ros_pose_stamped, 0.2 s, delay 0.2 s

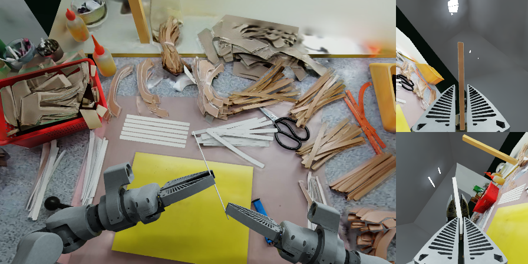R 462 -49 177, 36 92 16, 49 -4 -87, 7. L 516 6 220, 31 -93 22, -62 -2 78, 23. Camera 316 -8 834, 45 6 -89, 5 -100 -4
right_pose: {position: {x: 0.4619, y: -0.0490, z: 0.1768}, orientation: {x: -0.645, y: -0.039, z: -0.321, w: 0.692}}
right_gripper: {position: 0.0069}
left_pose: {position: {x: 0.5159, y: 0.0065, z: 0.2201}, orientation: {x: 0.617, y: -0.100, z: 0.360, w: 0.692}}
left_gripper: {position: 0.0235}

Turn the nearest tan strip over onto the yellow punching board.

right_pose: {position: {x: 0.4620, y: -0.0491, z: 0.1769}, orientation: {x: -0.646, y: -0.039, z: -0.321, w: 0.692}}
right_gripper: {position: 0.0035}
left_pose: {position: {x: 0.5169, y: 0.0076, z: 0.2205}, orientation: {x: 0.615, y: -0.099, z: 0.361, w: 0.694}}
left_gripper: {position: 0.0145}
